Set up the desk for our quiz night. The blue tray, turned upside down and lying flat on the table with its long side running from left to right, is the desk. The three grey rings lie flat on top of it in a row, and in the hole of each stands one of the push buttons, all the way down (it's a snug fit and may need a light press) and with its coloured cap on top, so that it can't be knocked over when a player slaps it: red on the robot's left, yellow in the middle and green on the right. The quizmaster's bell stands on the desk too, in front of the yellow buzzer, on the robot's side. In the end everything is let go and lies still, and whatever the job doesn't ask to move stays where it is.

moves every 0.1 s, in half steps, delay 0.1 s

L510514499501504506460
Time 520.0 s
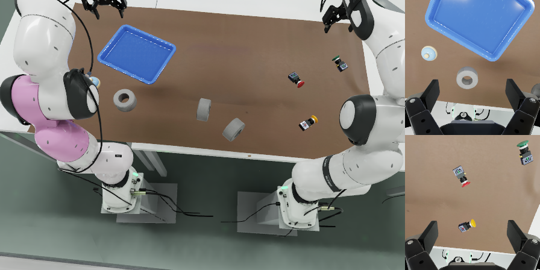C569 R626697424503600493600498505088e613644313 L415699441502600493600498507087e409645327

L518526500503506512460
L538556501506514524460
L554582501511518535466
L576612495514524547482
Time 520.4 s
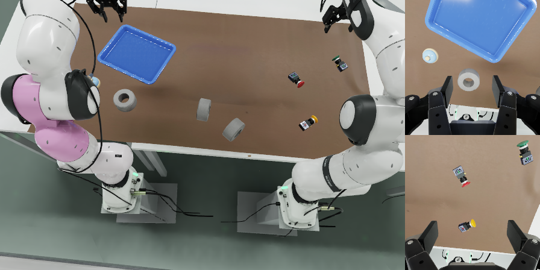C569 R626697424503600493600498505088e613644313 L419705442494600495600506501047e410645327

L591630490517530555491
L597638485519534558500
L595640485519536558500
L593640489519536558500
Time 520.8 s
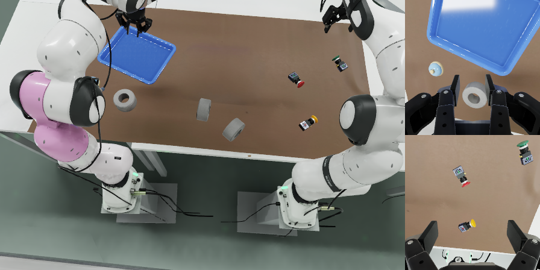C569 R626697424503600493600498505088e613644313 L434725441466594506593535487037e415645328

L592640498519536558500
L593640504519534556500
L597640507517534555500
L587630510517530549500
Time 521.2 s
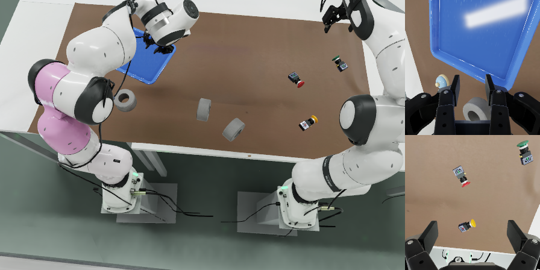C569 R626697424503600493600498505088e613644313 L448747440441578523574563475037e421648336

L573618511514526543500
L549596512511516531500
L532576517508510521500
L518544520507504511500
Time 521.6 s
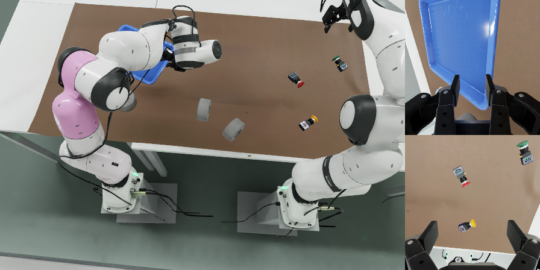C569 R626697424503600493600498505088e613644313 L457764439432566532559575471037e428654347

L508524521507502507500
L504502520507500505500
L504490518506500503500
L503486516506500503500
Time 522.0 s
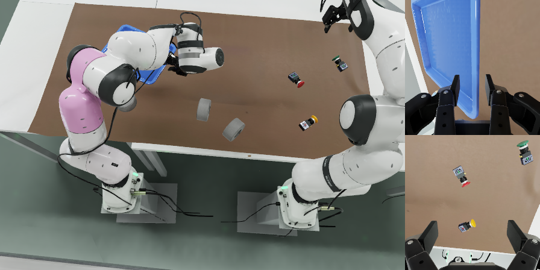C569 R626697424503600493600498505088e613644313 L458771439431564533557577470037e431658352

L503488514506500503500
L503488512506500503500
L501490512504500504500
L503492510
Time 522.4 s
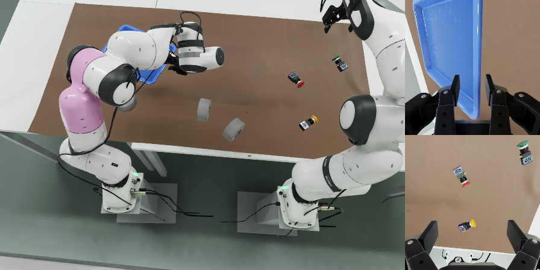C569 R626697424503600493600498505088e613644313 L458770440431564534557577471037e431658352

L503496508
L504500504
hold
hold
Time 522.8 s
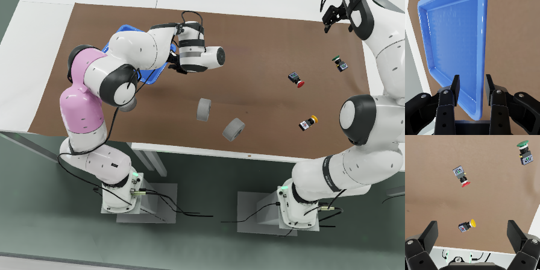C569 R626697424503600493600498505088e613644313 L458769441430563535556578472037e431658352

hold
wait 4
L494508505
L489518509
L485528513
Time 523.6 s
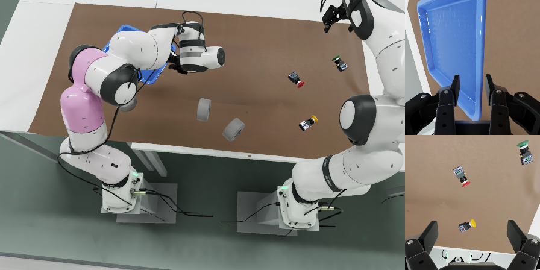C569 R626697424503600493600498505088e613644313 L458769442430562535556578472037e432659353

L485538515
L491540513
L497538512
L501534508
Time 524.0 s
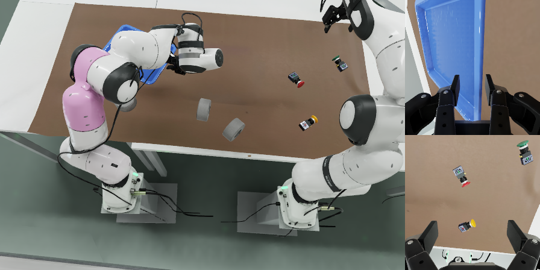C569 R626697424503600493600498505088e613644313 L455774443429561534554579472037e432660355

L503530508
L499526508
L493522511
L483518516
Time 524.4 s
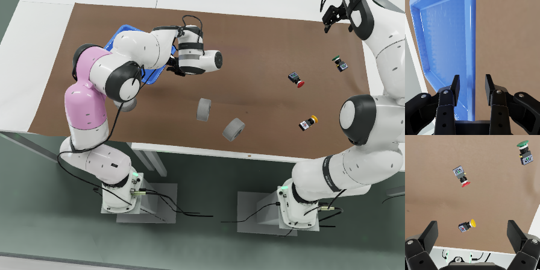C569 R626697424503600493600498505088e613644313 L455777444429561534554579472037e433662357

L480514518
L483510514
L483512512
L485512509
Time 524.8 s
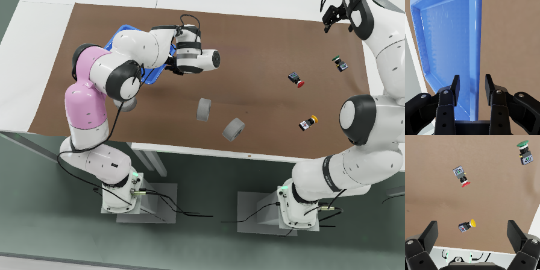C569 R626697424503600493600498505088e613644313 L452777446428561534554579473037e432662357

L483512508
L484512505
L482512506498504496500
L482512506498504496500
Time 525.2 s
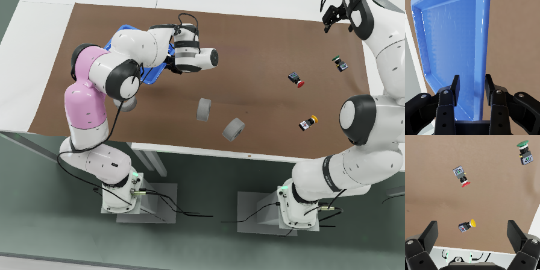C569 R626697424503600493600498505088e613644313 L450777448428561535555580474037e432662358

L484512501498504496500
L488512499498504496500
L491512495496504496500
L491512495496504496500
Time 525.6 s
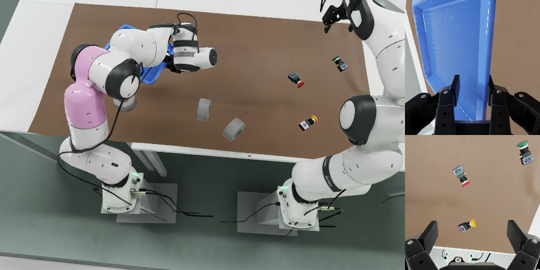C569 R626697424503600493600498505088e613644313 L449777448428560535555580474037e431662358

L491512495496504496500
L491512495496504496500
L491512495496504496500
L491512495498504496500
L491512493
L491512493
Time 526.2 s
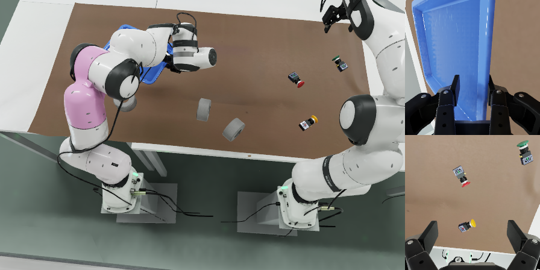C569 R626697424503600493600498505088e613644313 L449777449429561535555579473037e431662358

L491510493498502496463
L491506493498502496463
L491504493498502496463
L491494493498500498478
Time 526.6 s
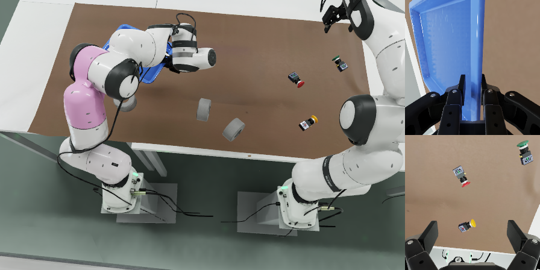C569 R626697424503600493600498505088e613644313 L449779448430562535555579472013e431662358

L495488494498500498486
L497486494498500498487
L497486494498500498487
L497486494
L499468494
L501450494
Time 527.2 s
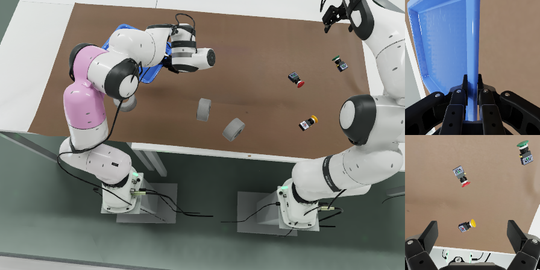C569 R626697424503600493600498505088e613644313 L449779449430562535555579472013e430662358

L507412491
L513378487
L520340482
L524312480
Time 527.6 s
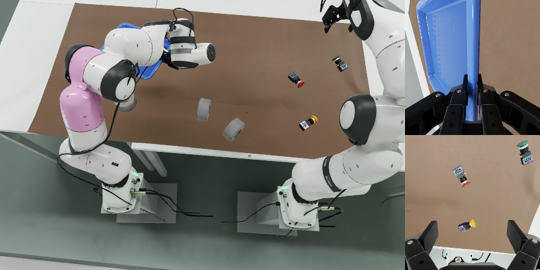C569 R626697424503600493600498505088e613644313 L450767450431562537556578472013e428657352

L526296480
L528292479498496498490
L538300476495494488490
L550308475490494479490
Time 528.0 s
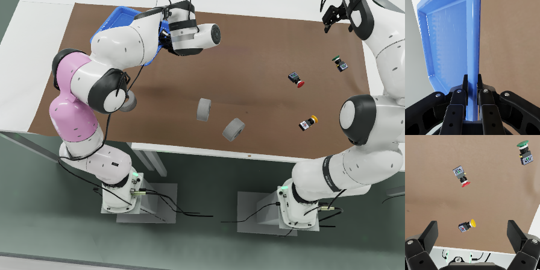C569 R626697424503600493600498505088e613644313 L454737449432563537557578473013e426651342

L568320476484492461490
L584326476481490449490
L596348477478488434490
L604368478475488426490
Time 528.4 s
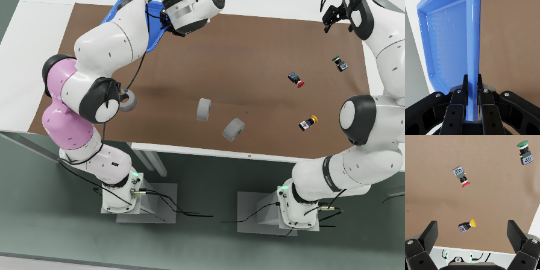C569 R626697424503600493600498505088e613644313 L465711446447579530574561472013e423648335

L607394482475488420490
L605412486472488418490
L607426486472488418490
L609432488474490418490
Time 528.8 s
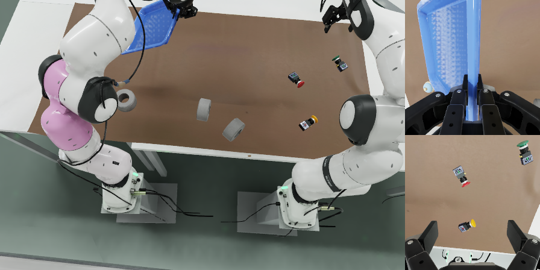C569 R626697424503600493600498505088e613644313 L479697443483597518594521474013e422648335

L616440491476492416490
L618444493478492414490
L616452491478492414490
L613454488478490416490
